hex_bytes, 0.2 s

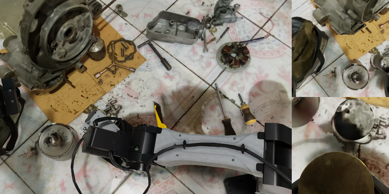R -88 758 148, -35 88 31, 58 -6 81, 57. L -314 548 194, -8 88 47, 99 0 17, 98. Camera 862, 0 94 33, 100 0 0

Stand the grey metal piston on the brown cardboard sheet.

98582880884B82E7B9907800800800800800800000
